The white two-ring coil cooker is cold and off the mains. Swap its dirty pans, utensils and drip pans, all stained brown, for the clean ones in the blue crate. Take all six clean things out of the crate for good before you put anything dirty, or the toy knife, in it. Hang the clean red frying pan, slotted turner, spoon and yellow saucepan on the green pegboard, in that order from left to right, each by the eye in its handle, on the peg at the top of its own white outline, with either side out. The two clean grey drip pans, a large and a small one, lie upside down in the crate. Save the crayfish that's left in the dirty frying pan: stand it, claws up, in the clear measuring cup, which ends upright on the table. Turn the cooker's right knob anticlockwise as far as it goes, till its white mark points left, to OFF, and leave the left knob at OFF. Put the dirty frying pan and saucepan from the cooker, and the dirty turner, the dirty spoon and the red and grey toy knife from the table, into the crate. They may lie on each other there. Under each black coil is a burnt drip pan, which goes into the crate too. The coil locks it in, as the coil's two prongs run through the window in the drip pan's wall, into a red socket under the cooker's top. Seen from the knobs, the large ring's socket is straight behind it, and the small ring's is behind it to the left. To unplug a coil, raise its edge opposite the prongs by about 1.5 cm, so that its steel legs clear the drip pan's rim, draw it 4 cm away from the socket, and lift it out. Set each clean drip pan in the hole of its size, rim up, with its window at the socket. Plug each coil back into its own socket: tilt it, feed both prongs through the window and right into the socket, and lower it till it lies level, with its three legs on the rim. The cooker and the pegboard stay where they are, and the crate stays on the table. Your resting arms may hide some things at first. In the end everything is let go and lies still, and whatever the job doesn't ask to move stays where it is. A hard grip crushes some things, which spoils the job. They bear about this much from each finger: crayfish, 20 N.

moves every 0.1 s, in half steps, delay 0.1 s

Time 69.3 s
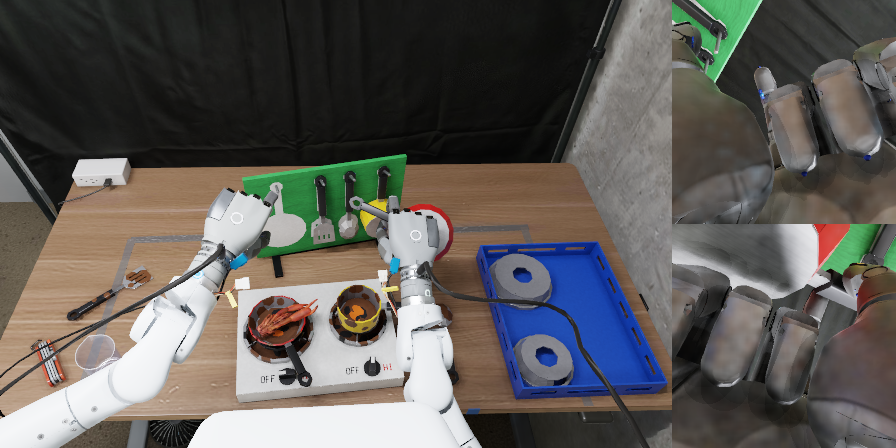C549 R520685419485555582465574443016e569704275 L470671404497569572514429569047e382665283

R383446524513462494490 L504498507
R389446522511466495490
R394450524510468496490
R419460518508474497490
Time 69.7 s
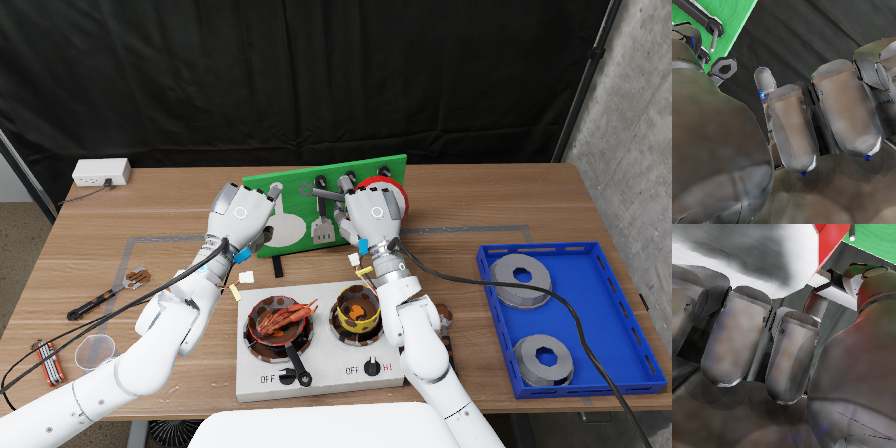C549 R497676423466551579481578441016e571703288 L470671405497569572513429569047e383667285

R447470514508482497490
R475484506503492498490
R491492501
R497498499
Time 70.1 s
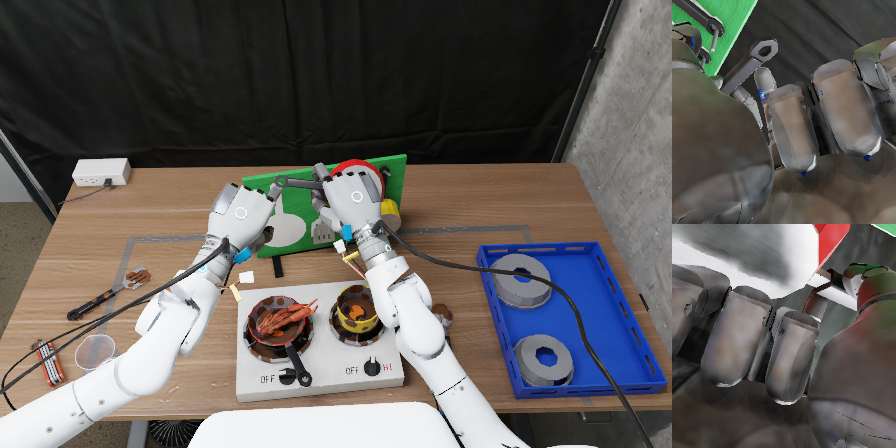C549 R491673425461550577487580442016e571702295 L470671405497569572513429569047e383667285

R497496499
hold
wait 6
L505498508
L513494518
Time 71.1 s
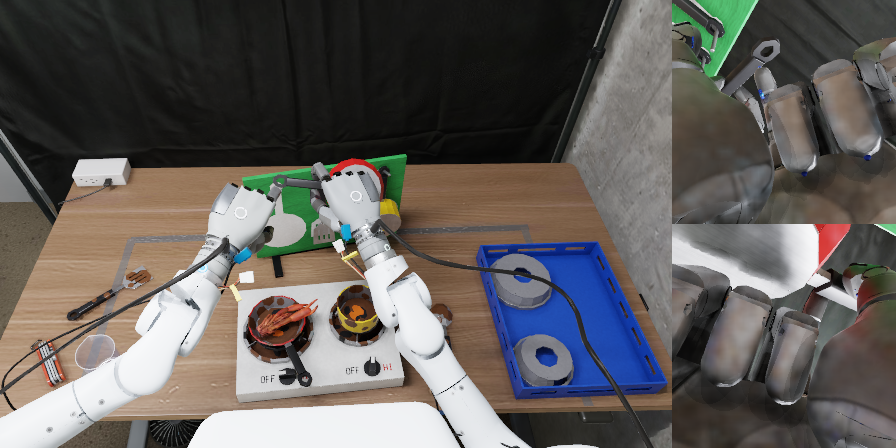C549 R491673425460550577487580442016e571701295 L470671406497569572514429569047e385669287

L527486532
L539482547500498500500
L541482554
L541482554502498499500
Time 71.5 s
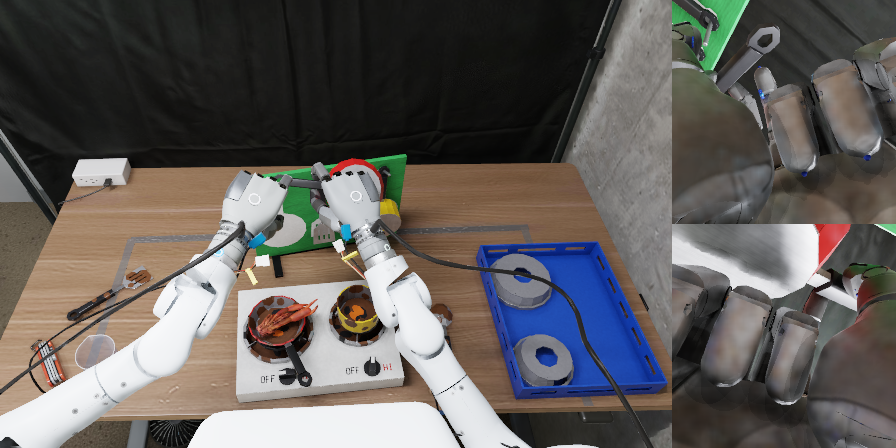C549 R491673425460550577487580442016e571701295 L477669414496570572513429570047e391674294

L528496548
L518510540
L506520532
L500520526
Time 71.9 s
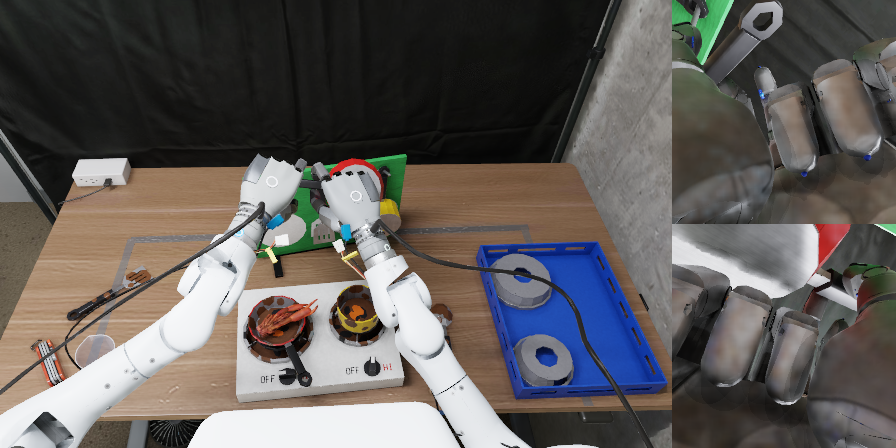C549 R491673425460550577487580442016e571701295 L481670422496569572512429569047e397677302

L498514515
L498508508
L501502502500500500460
L502500499500500500460
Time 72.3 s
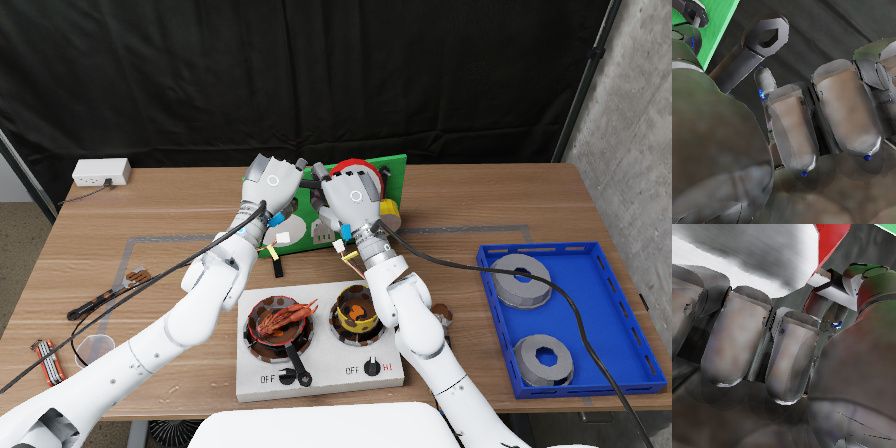C549 R490673424460550577487580442016e571701295 L480672424495569572512428569016e398678303

L502502499500500500485
R504498502 L502504499500500500488
R504498502 L502504499500500500488
R504498502 L502504499500500500488
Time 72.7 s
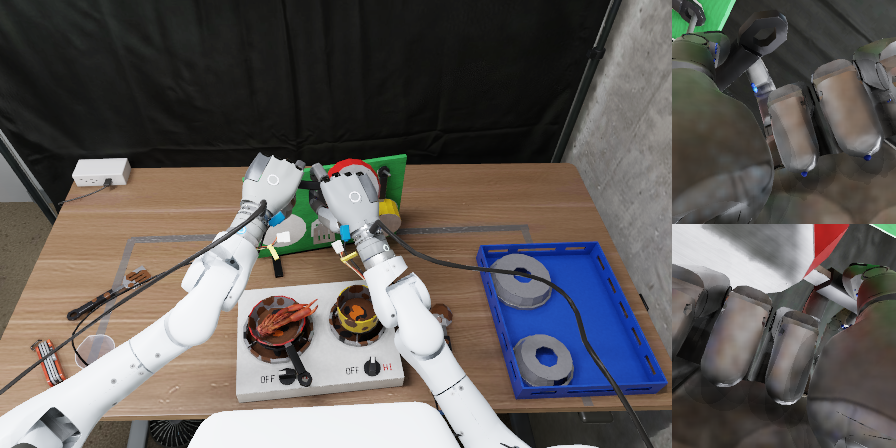C549 R490673425460550577487580442016e571701295 L480672424495568573512428568014e398678303

R504498502 L502504499
L501504497
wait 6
R504498502501500502516
R504498502501500502516
R503500501500502500511
R497504499
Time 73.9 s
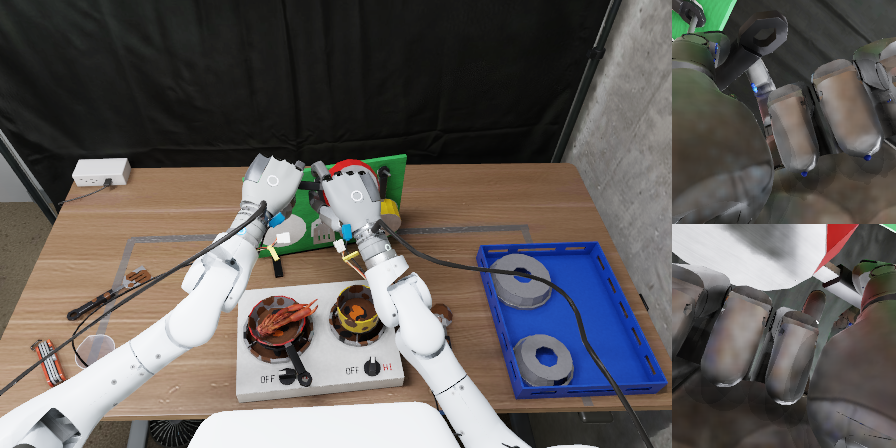C549 R491672425461549578487581442028e571701295 L480672424495569573512428569014e398678303

R496504498
R496504498
R496504498
R503498489
R506492480
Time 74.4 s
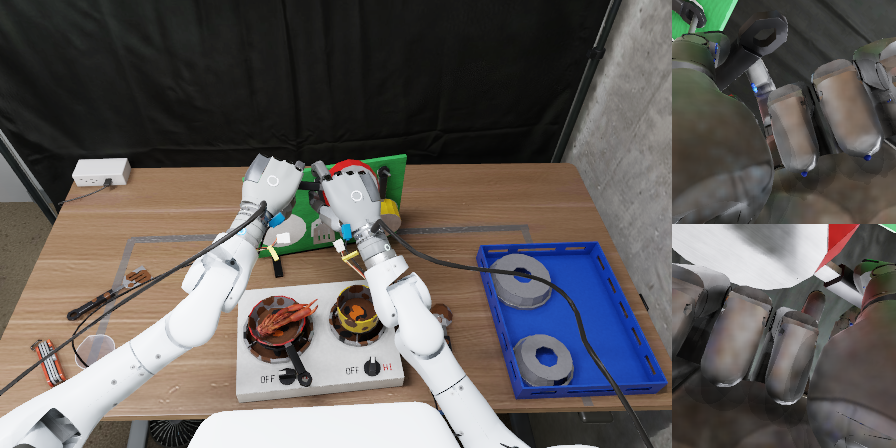C549 R491672425461550578486580442028e571702294 L480672424495569572512428569014e398678302

R518492461
R525500446
R533528439 L499494503
R533548437 L498492504
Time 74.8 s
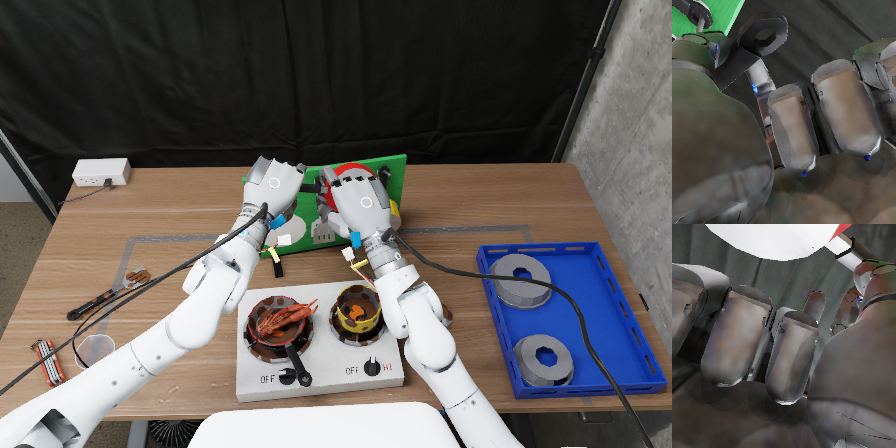C549 R497671416461548579486581443028e576702286 L481673424495569572513429569014e398678302

R533558437 L498492504
R531560440 L499494503
R521550454 L498496501
R512538466
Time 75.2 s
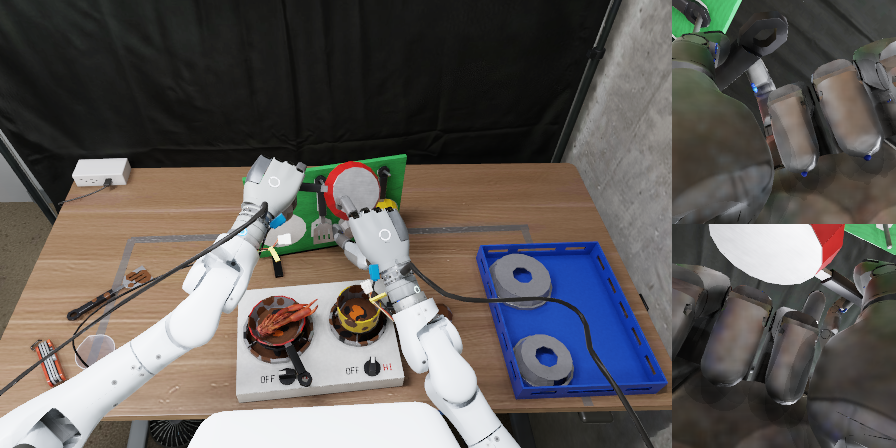C549 R504679406461548578486581443028e582701275 L481673424495569572513429569014e398678303

R502520480
R498512489
R494506494
R494506494
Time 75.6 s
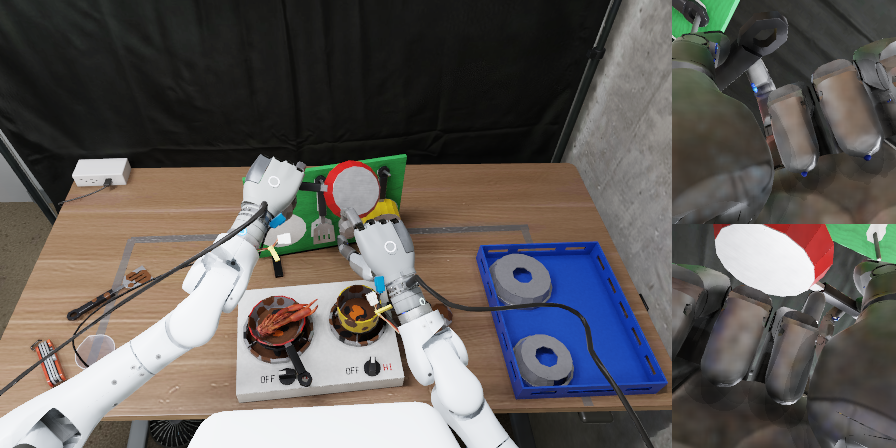C549 R505681404461549578486581442028e583701271 L481672424495569572512428569014e398678303

R494506494
R494506494
R495506496
R496504498
R497502499
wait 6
R518500498494504499530 L500502500503504505490
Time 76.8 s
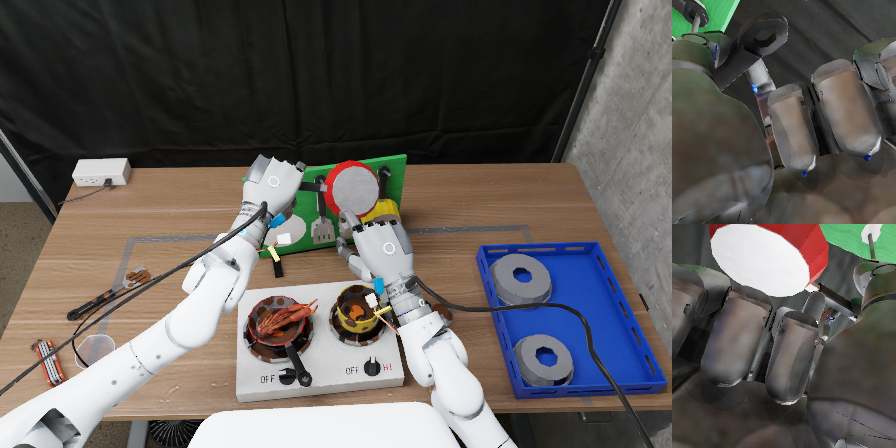C549 R504682404461549578486580442028e584700271 L480672424495569572512428569014e397677302

R538498497489508497530 L497504499506508510490
R579494495478516499514 L493512497513514520490
R609494493468522499500 L491518496518520529490
R628500490467526497500 L489526497518522536490
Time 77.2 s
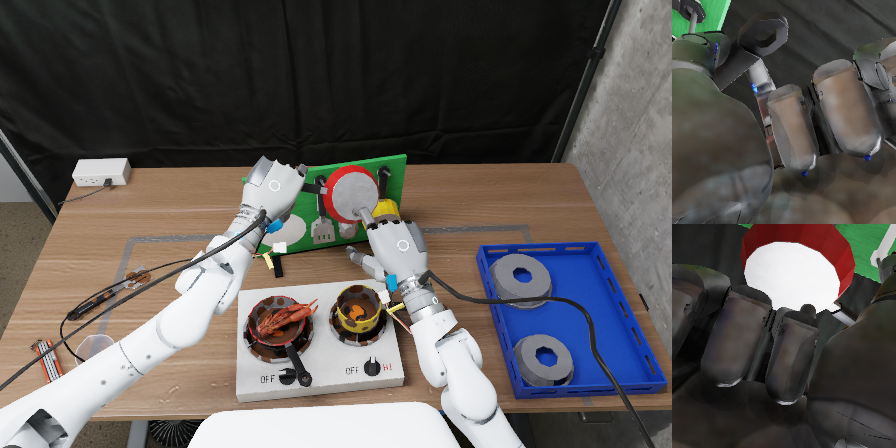C549 R517683403468563571482569430057e587699267 L480673423495560580529424559014e393673301

R632506488467528497500 L487528499517522539490
R631524491465528496500 L487522499517524539490
R627532491465526496500 L486524497514524538490
R626540494465526496500 L485524498511522540490
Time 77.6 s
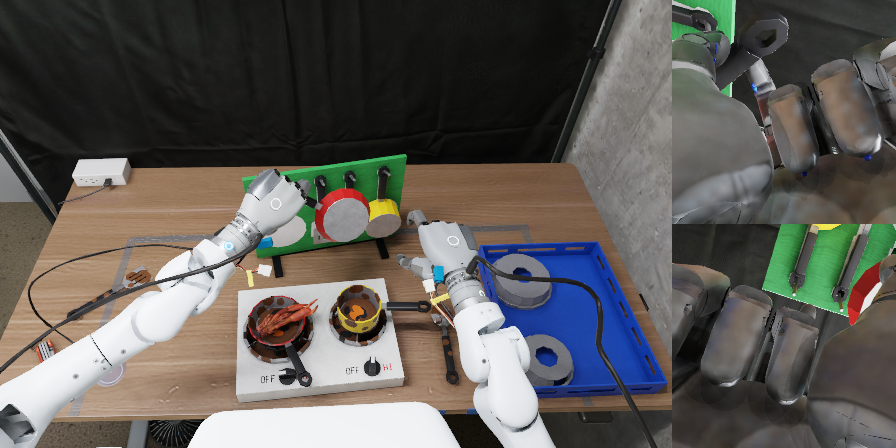C549 R542690401482581556469549418057e591696262 L479677422495548588558430541014e387665300

R626542494467526497500 L486522500510520543490
R623546493469526496500 L486518500507520545490
R623550496469526496500 L487516499504520545490
R617560498467526497500 L487512499502518544490
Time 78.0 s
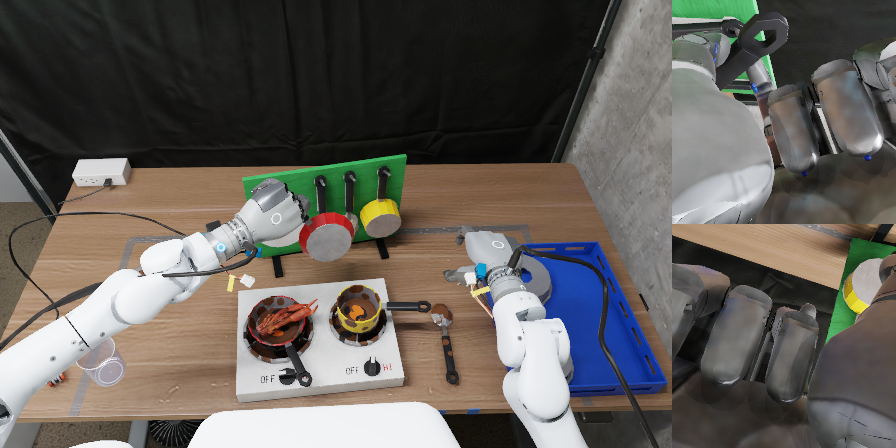C549 R566701398492593535456528415057e596694264 L477682421495541591583451527014e383657302

R615564499469524496500e529484527 L487514499499516543490
R608572498472522496500e527484523 L488512500495514545490
R605578498472522496500 L489512502493510545490
R595582497473520498500 L491508513495508536490
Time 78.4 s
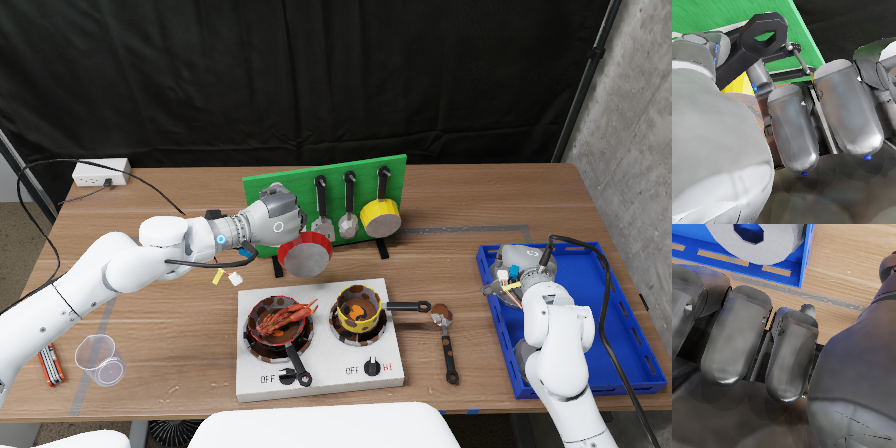C549 R587717397498599514443510419057e600692268 L474687420491543590597482519014e384651308

R589578499476518496500 L492508521494506528490
R568558500482514497500 L491512534495502515490
R545540500487510499500 L492512543
R520516502496506500500 L491514534
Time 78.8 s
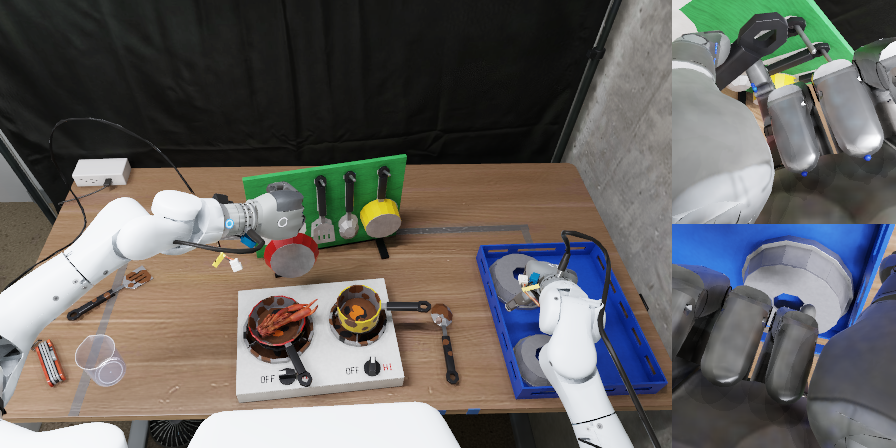C549 R601730397500600501435500424057e601690272 L473689426488543589599494516014e387649315

R507504500 L493512523
L497506511
L500502504
hold
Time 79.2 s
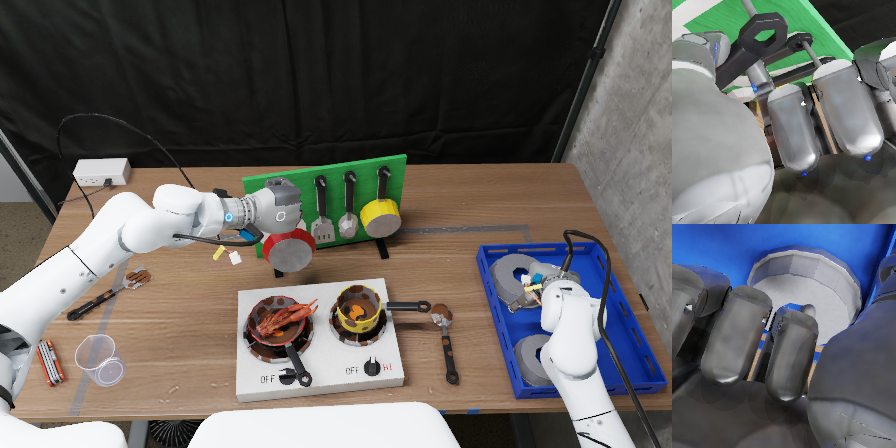C549 R601730397500600500434500424057e601690273 L472690428488544589598494516014e389649317

hold
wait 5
L499502503498500504490
L500504504494500506490
L503502505493500504490
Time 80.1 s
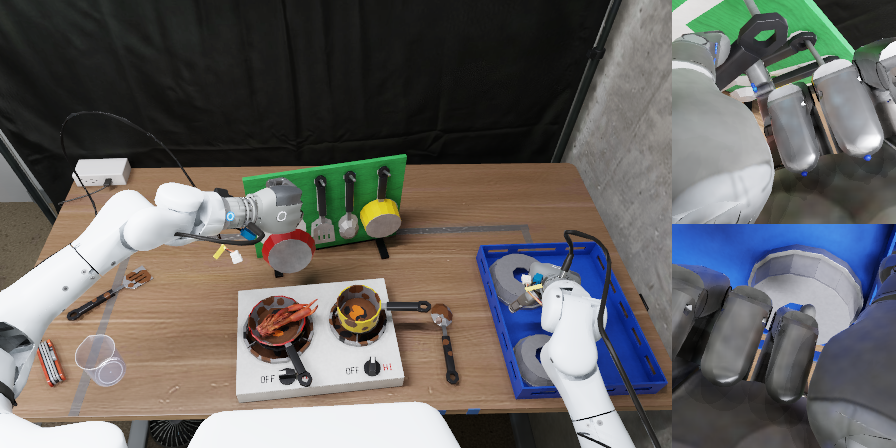C549 R602730397500600500434500425057e601690273 L472691429487546588599497517014e389649319

L501500506495500503490
L499502510
L499506513
L499508513
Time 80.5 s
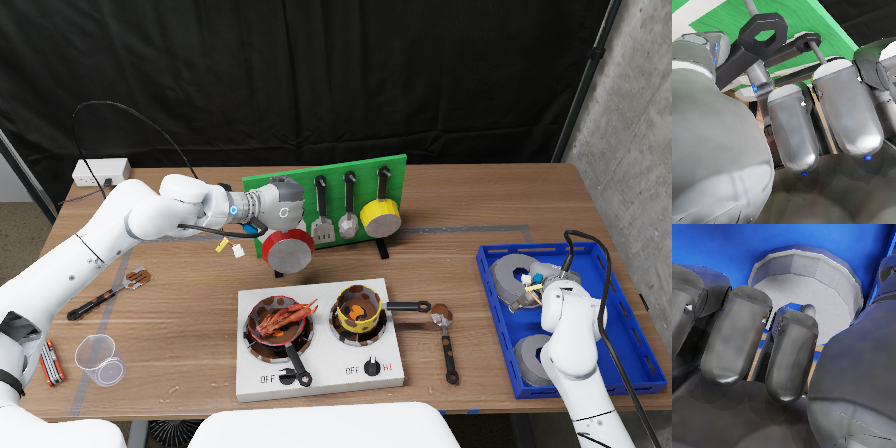C549 R602730397500600500434500425057e601690273 L472692430486547587599499517014e391648321

L498506508
L498504508
L497504511
L497506514
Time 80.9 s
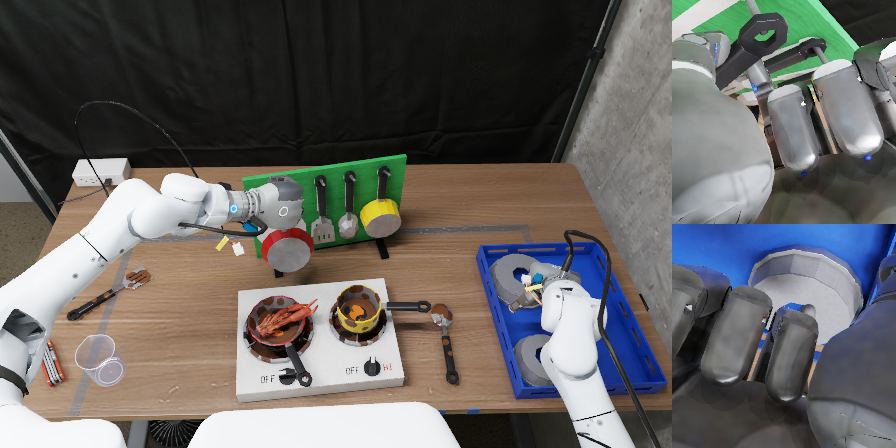C549 R602730397500600500434500425057e601690273 L471693432486548587599499517014e392648322

L499504510
L499504510
L499506510
L497508514
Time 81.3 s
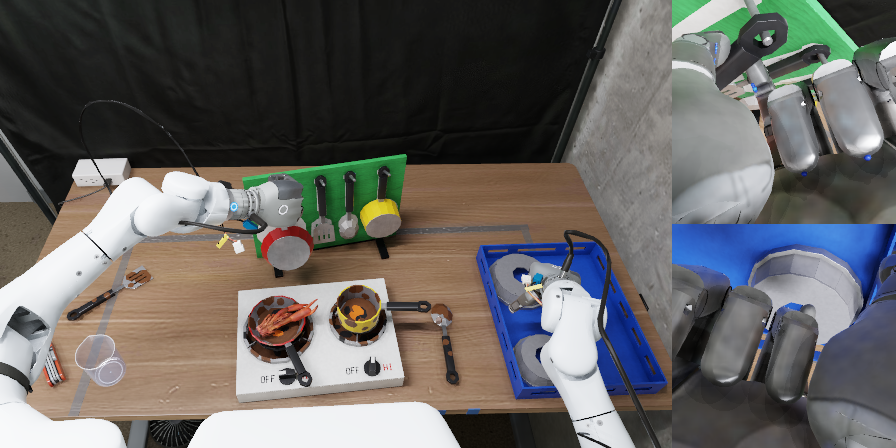C549 R602730397500600500434500425057e601690273 L471694434486548587599499517014e393649323

L498506508
hold
hold
hold
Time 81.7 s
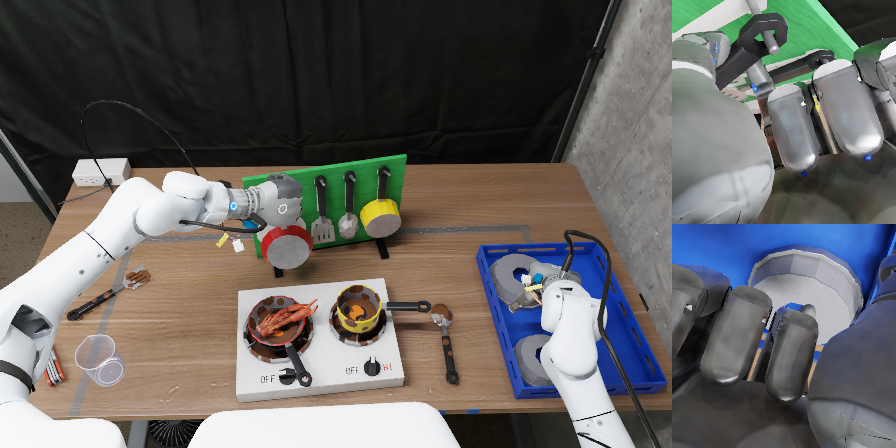C549 R602730397500600500434500425057e601690273 L471695435486548587599499517014e393649323

hold
L500500504503500501490
L499502506508500502490
L499508510517500504490
L497512511522500505490
L497514511525500506490
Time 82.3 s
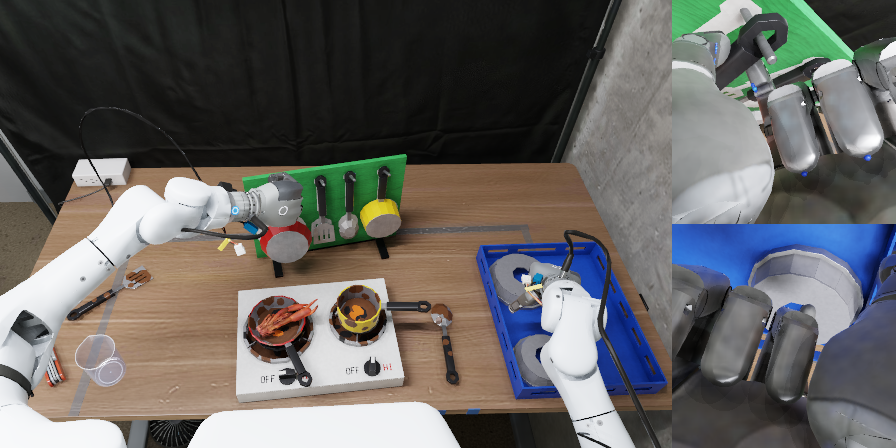C549 R602730397500600500434500425057e601690273 L470695438485537592599499517014e393651321

L497514511527500505490
L498512508518500503490
L498510504511500503490
L500506500506500501520
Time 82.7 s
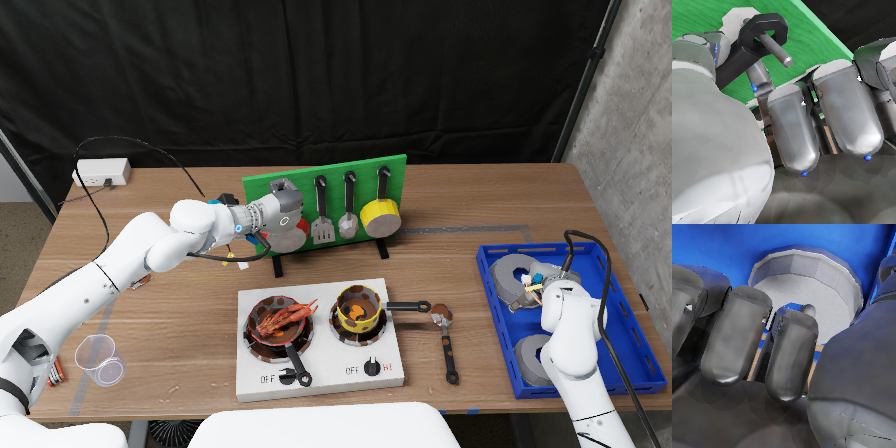C549 R602730397500600500434500425057e601690273 L470696441484522596599500517014e392655318

L501506497500500500520
L501502497500500500513
hold
hold
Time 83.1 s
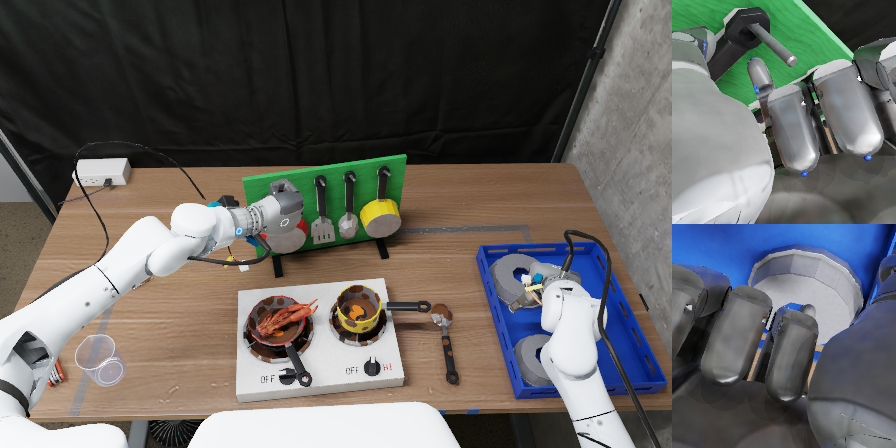C549 R602730397500600500434500425057e601690273 L470697441484522596599500517029e392655318

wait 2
L501500490
L503498482
L509494461
L511490446
